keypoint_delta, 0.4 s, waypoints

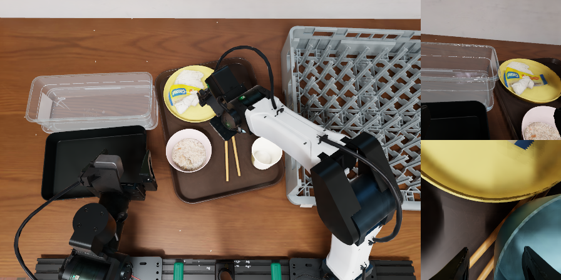R 45 737 314, -12 95 29, 74 -11 67, 40. L -180 614 184, 8 20 98, 99 -10 -6, 93. Camera 789, 0 94 34, 100 0 0

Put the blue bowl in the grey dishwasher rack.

R502502498529495526471505474 L500500500500499500500499500
